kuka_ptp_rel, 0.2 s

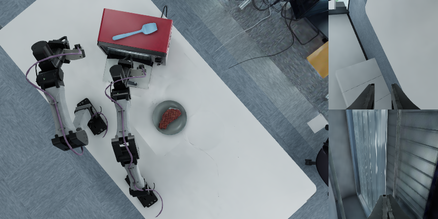R joints 64 137 109 -1 17 99, 339 343 140, 63 62 -47, -33 -33 -88, 0. L joints 70 60 66 -43 14 102, 149 510 308, 50 64 -58, -38 -44 -81, 15. Camera 286 -36 1358, 3 6 -100, 81 -58 0

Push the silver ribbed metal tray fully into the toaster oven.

R: PTP_REL {A1 -0.13, A2 1.25, A3 2.19, A4 -0.97, A5 -0.11, A6 -0.07}
L: GRIP(15.1)
